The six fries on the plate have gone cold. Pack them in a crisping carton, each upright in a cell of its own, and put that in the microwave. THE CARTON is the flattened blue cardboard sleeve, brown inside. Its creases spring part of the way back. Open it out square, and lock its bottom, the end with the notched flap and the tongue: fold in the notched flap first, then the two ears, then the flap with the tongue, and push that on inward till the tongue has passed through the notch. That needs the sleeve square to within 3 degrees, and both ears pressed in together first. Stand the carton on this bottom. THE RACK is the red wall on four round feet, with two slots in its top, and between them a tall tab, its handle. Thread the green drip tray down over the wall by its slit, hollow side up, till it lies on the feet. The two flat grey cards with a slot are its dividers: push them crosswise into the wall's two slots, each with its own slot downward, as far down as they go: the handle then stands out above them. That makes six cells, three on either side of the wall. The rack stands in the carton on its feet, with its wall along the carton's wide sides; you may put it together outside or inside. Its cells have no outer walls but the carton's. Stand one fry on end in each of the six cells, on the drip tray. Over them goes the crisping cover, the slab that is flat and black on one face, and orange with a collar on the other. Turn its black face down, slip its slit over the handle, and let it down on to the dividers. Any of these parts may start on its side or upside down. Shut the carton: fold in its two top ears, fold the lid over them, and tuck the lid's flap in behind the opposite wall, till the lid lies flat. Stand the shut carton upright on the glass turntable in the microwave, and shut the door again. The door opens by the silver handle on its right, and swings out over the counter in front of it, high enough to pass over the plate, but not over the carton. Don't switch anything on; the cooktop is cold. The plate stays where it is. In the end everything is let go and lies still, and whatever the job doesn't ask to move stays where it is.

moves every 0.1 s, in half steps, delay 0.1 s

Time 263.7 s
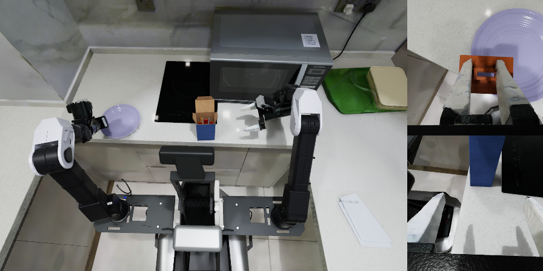C560 R537693379406534498497500600097 L382698381475572565593500536029

L571464495503508501490
L547472497503506501490
L547474497503506501490
L558470496504504500490
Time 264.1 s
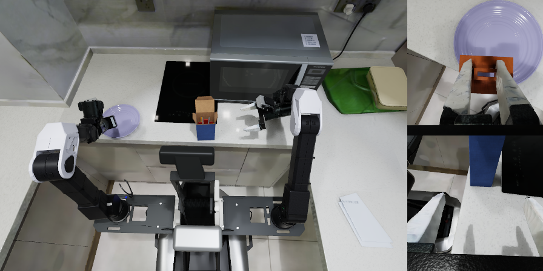C560 R537693379406534498497500600097 L392694379477573564594500533029

L574464495505508501490
L548472499505506501490
L548476499503506501490
L558474496502506499490
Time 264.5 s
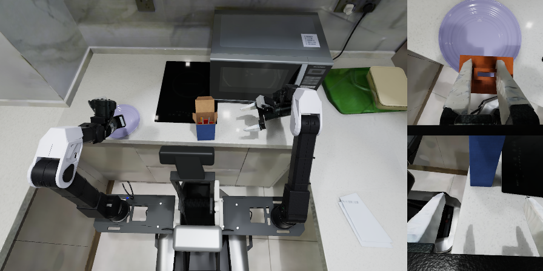C560 R537693379406534498497500600097 L403690377478572566595501531029

L577466496504510500490
L551474500504506500490
L553478499504506500490
L560476495503504501490
